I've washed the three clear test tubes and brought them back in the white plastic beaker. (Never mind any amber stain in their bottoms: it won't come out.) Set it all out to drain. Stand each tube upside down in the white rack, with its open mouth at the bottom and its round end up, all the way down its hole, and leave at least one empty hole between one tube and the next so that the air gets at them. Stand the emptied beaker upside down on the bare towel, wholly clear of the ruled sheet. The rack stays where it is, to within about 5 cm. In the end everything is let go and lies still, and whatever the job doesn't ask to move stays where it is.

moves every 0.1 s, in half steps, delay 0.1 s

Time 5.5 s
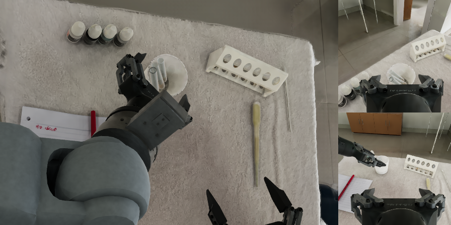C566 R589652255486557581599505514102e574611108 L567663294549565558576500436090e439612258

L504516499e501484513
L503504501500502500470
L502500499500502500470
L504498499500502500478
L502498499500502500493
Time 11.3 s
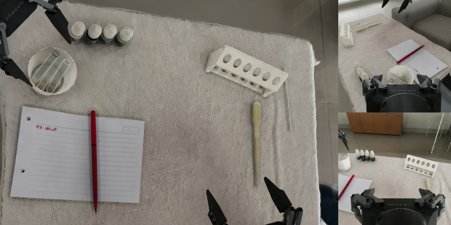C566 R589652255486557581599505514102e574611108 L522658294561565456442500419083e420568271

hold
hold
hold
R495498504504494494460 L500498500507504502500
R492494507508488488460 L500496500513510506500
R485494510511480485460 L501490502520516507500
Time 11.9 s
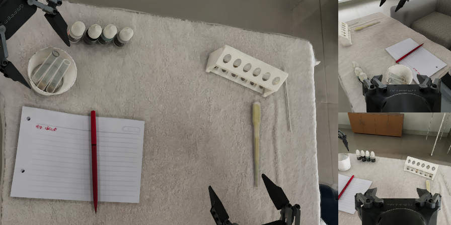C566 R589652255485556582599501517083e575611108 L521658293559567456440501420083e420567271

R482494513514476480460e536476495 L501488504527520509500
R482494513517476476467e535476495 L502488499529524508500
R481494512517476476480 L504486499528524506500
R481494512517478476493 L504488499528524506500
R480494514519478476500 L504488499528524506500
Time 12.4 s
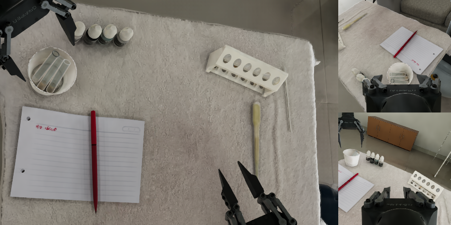C566 R584649259478547586591478535030e581607107 L521656294546581464426513434083e422558272

R480492514519478478500 L505488496527526504460
R482492515519478478500 L503488497527526503460e499478498
R483490517520480475500 L501488497527526503460e497480497
R483492517520482475500 L506486498526526501460
R480490516523482476500 L504484500526526501472
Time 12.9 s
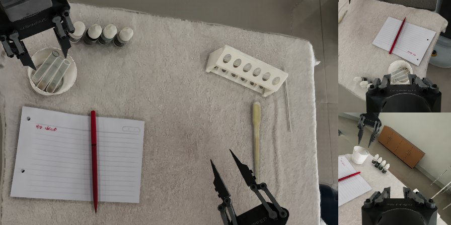C566 R580647263470536588575451545029e585608109 L521654294535591477413523457036e423550271

R482490515523482476500 L502488499526526501485
R483490517523484476500 L504488499526528501500
R483490517523484476500 L503488497526528501500
R481490518523484476500 L502488499526528501500
R483490517525486475500 L501490497523528500500
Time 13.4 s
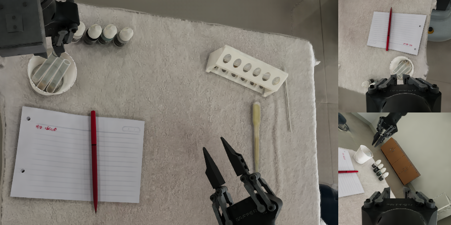C566 R576644268463525590553427542029e586611112 L521651296530595492405529485015e423544270

R481488518527488477500 L503492501523528500500e490494495
R483488517526488477500 L501494504523528500500
R483488517526488477500e511512517 L507498502523528498500
R483488517527490477500e521506516 L503502503523528498500
R478492515525490475500 L500506500523528498500
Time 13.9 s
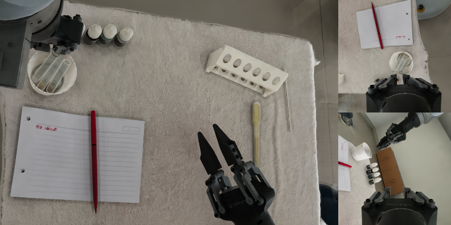C566 R572640273457512590530408527029e586617117 L522650297530595506405529515015e421542269

R479490517526490477500 L500506500523528498500
R481486518528490479500e519510521 L500508496523530498500
R485490516526492479500e537498518 L500508496521528498500
R488498509514494486500 L500504494511516500500
R490498508513498489500 L500502496508514499500
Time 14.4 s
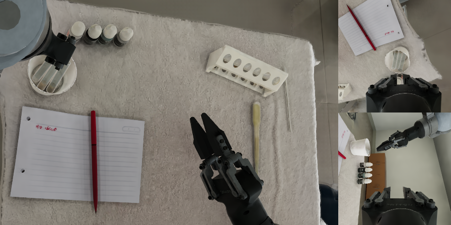C566 R567637277451501587509401506029e590619121 L522652298534593517413524542015e418542268

R491494510517498487500e540484510 L501502502513516499500e487510499
R491494510515498490500e556474513 L499504498513516499500
R488504502510494488500 L502504495508514499500
R489502504511496489500 L503504497512518498500
R493496509514498491500e535486514 L500508500519524499500
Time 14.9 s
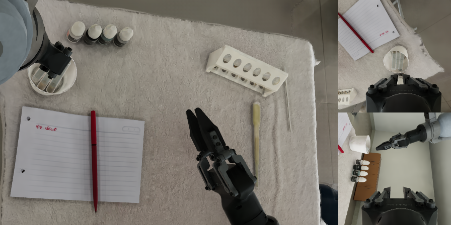C566 R565635279449495586498400493029e597617124 L522652298537590522420520556015e416543268

R496496506509500495500e543476511 L498508494511516500500
R496506500 L500504494506512500500
R497504497 L501502502510514498500
L499502498506508500500
Re514490503
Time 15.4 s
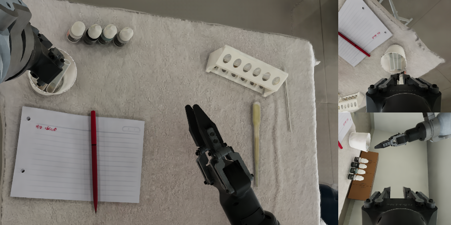C566 R565634280448493585494401488029e602615125 L522654298541587526429513569015e414544267

Re514490503
hold
hold
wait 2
L495508493500502500500
L492518486500504500500
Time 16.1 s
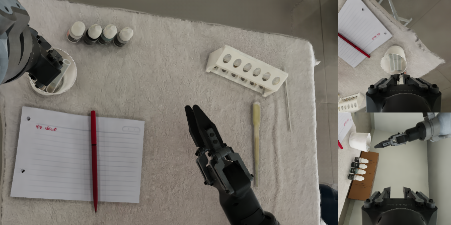C566 R565634280448493585494401489029e603614126 L522654297541587526429513569015e414544267

L493528488
L500528494497504499500
L505524502
L505520509
L505516507
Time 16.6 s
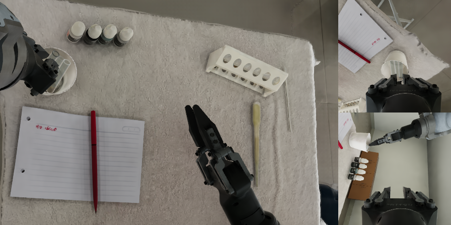C566 R565634280448493585494401488029e603614126 L523660296542587524431514571015e414547268

L505512507
L505508507
L505506509
L503504507500500500492
L501502504501500502492
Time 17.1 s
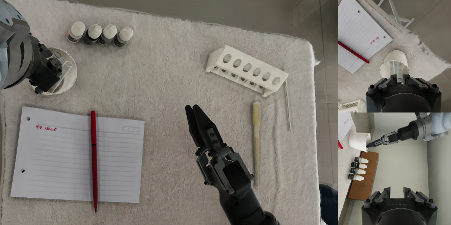C566 R565634280448493585494401488029e603614126 L524661297542587524431514571012e416548269

L501500502501500502495
hold
hold
hold
L497490499500500500504
L497480497
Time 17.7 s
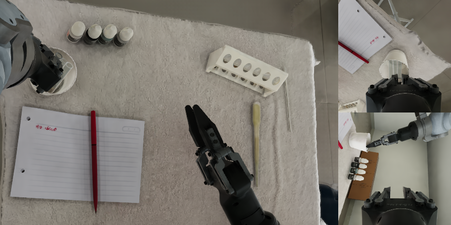C566 R565634280448493585494401488029e603614126 L524661297542588524431513571010e416547269

L497458497
L497444497
L500432500e475476484
L501430497e475478484
L503458497
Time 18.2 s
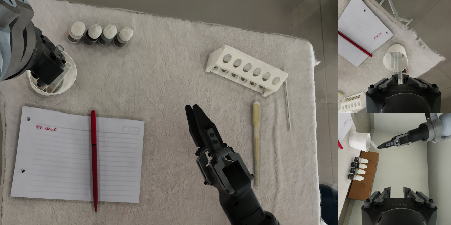C566 R565634280448493585494401488029e603614126 L523649297541588524431513571010e413543266

L502484499
L497502497
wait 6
R490498508 L502494499495490493500
R480496514 L504486499491480488500
R475494518 L508480499488474485500
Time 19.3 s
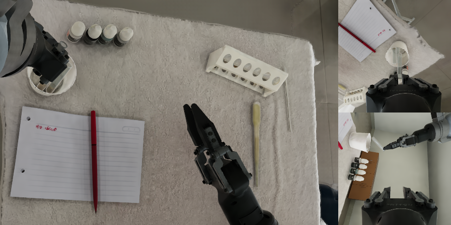C566 R563634281448493585494401489029e604614126 L523645297543587524428517567010e410542265

R476496520500498500500e510510522 L515478499487472483500
R485498512e515502516 L515478501485470484500
R493500505 L516480498485472484500
L519480499485472482500
L518484497483472483500
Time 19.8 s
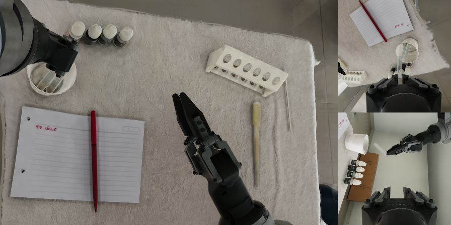C566 R559634284448493585495401489029e605615129 L525641296549584525417535543010e407545264

L520484497485472482500
L521484498485472484500e492530501
L519486495484472485500
L523484498483472483500
L523486498481472484500
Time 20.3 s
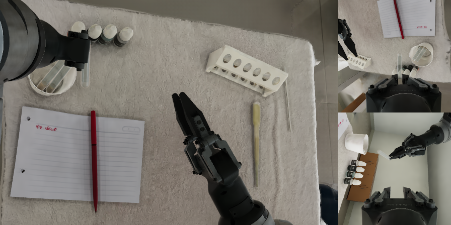C566 R559634284448493585494401489029e605616129 L530638295554580525416552514010e405551264

L523486498481474484500
L521486498481474484500
L520486501481474484500
L522488502480474482500
L522488502480472482500
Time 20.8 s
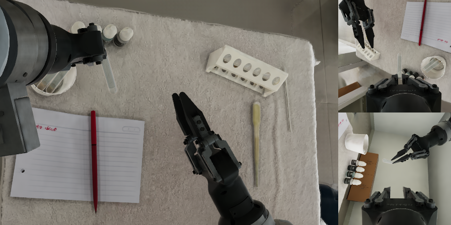C566 R559634284448493585494401489029e605616129 L535635293559577524424563484010e404556264

L520488503481472484500
L523486500481474484500
L523488500478476483500
L521490498481478484500e499540498
L512492504488484492500
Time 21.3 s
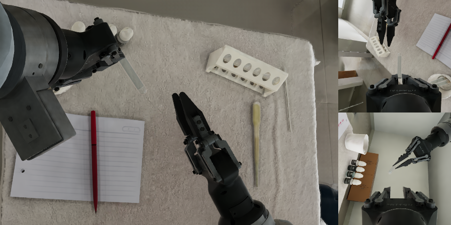C566 R559634284448493585494401489029e605616129 L540633292564572524441567456010e404563264

L511494502489488494500
L513492501488488492500
L514494503488486490500
L512494504490488491500
L510494503491488493500
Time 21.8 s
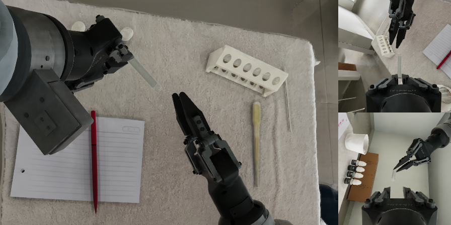C566 R559634284448493585494401489029e605616129 L542632292567570524452566442010e404569264

L511494502491488493500
L510494503493494494500
L505498502
L502498506
L501498504
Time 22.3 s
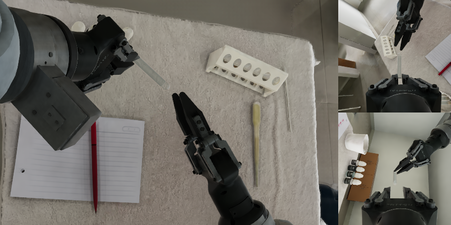C566 R559634284448493585494401489029e605616129 L544632292568569524458564436010e404572264

L501496504
L501496504
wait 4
R489502511
R478504521
R473500525
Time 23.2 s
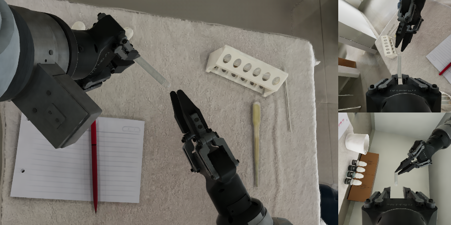C566 R558634285448494585494401489029e605617130 L544632292568569524458564435010e404572264

R473500523500498500500
R479498517
R487498511
R493498505500500500478 Le501486502
R498500501500500500478 Le501486502
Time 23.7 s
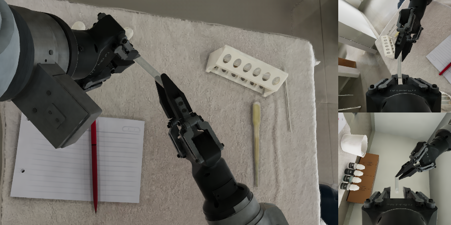C566 R553634290447494585494401489025e604621135 L544631292568569524459564435010e404571264

R500498500500500500486
hold
hold
hold
R500500500500500500504 L499500498500500500514
L499500498500500500514
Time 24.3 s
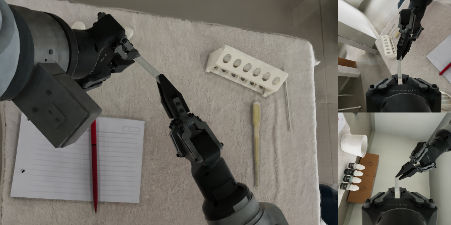C566 R553634290447494584494401489011e604621135 L544632292568569524458564435011e404570264

L500500500500500500511
hold
hold
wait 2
R512500491 L486494503
R521500483 L472488506
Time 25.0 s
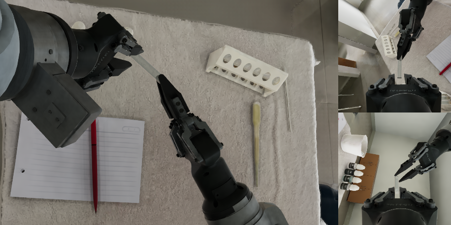C566 R553634289447494585494401489011e604620134 L544631292568569524458564436023e404569264

R528504485495502493500 L474496506507502506500
R531504490492504486500 L487506501511506513500
R537498496491504476500 L492516495516512520500
R548500501486506469500 L487518499520514524500
R552498506485504467500 L484520498521516526500
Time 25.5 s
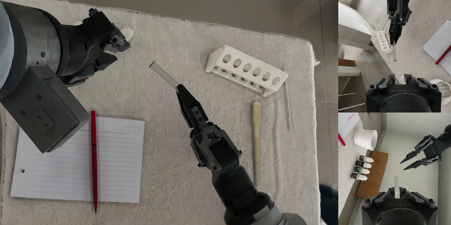C566 R562636287450506586481402496011e608614131 L539632294563573528448565444023e404564264

R548498507485502467500 L486520497521516526500
R549498511485502465500 L487522499519516527491
R549498511485502467500 L487522499519518527491
R547498512485500467500 L485520501519518527493
R547502512483498468500 L484522502517518528500
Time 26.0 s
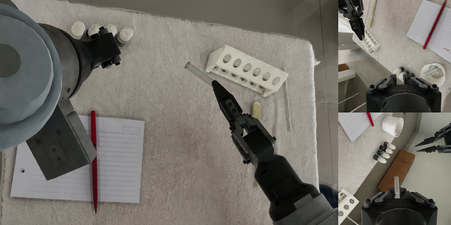C566 R577637289459533585453412511011e619604135 L536637293549581533426558466016e413554268

R549498516483498468500e558444544 L485520501515518528500
R551500517483498466500e560436550 L484520504515518528500
R550502517483496466500 L487520505514520527500
R550502517482494469500 L486522503513520529500
R554502518482494469500 L486522503511518530500
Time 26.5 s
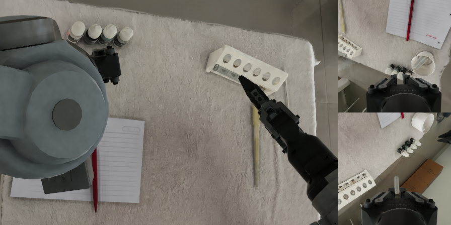C566 R590639292470557576430432523011e632590146 L533642293534587537410541487015e425545271

R554504518482494469500 L489520504511518528500
R554506518480494469500e541394574 L486520508511520528500
R553508516478494470500e535380581 L485520506510520531500e547496506
R556510517478492470500 L487520505510520531500e547506506
R556512517476492471500 L493522503507520529500
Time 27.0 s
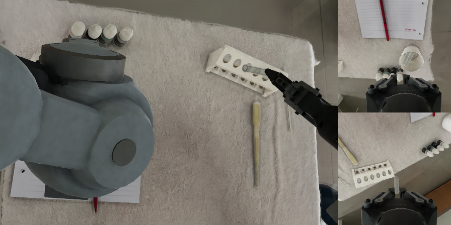C566 R603640296484576563414458529011e642567164 L530647293517590541401515508015e439540272

R558514516476492471500 L493522503504520528500
R551514515477492473500 L492518507506516526500
R535512508485494482500e488422563 L495510508505510518500e521524505
R529510508486494486500e484434553 L500506504502506512500e507532508
R528512506487496488500 L500508500500504506500
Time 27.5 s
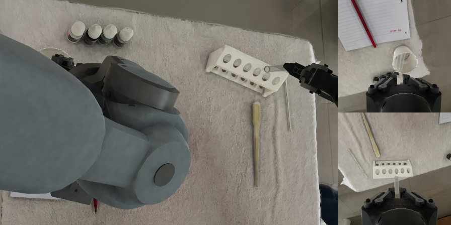C566 R614643299497588547406481528011e641544183 L528652293503590543403493523015e449541273

R525508510489496487500 L503504503500504506500
R519510504490496491500 L501504502500504506500
R515506505493498492500e480460538 L499504503
R510504503496500495500e482462526 L498504501e495516504
R510504503496498495500 Le493518505
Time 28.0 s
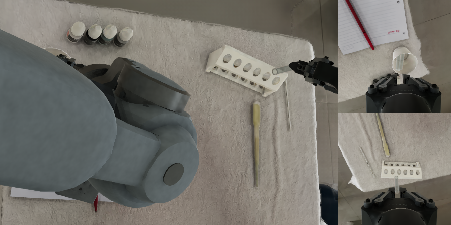C566 R619645300503592540404491526011e637534193 L528653293501590543404489526015e451543273

R509508501494498496500
R509510501492498495500 L501498502
R510512503492496495500e476468539 L499498503
R506506504496498495500e479468529
R508502499
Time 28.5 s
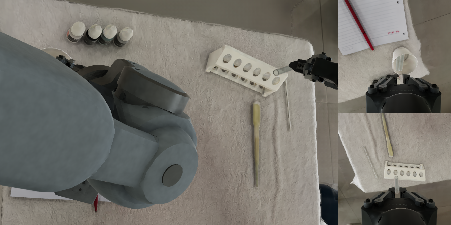C566 R621647301505593535403496524011e634529199 L528653293501590543404489525015e450545274

hold
hold
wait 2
R497518497 L499506496504504500500
R492536497 L496512491508508499500
R492536495 L492526479511512500500
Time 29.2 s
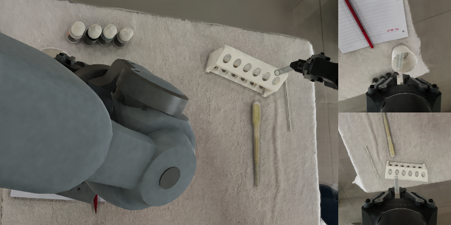C566 R621649301507593535403497525011e633527201 L528653294502589545404488526015e450545274

R495524498 L493536477515514501500
R499514503 L495532482511512500500e504530505
R500514504e491490516 L496526489506510500500e496532506
R500516506e490490519 L497518503
R503520501 L500518504
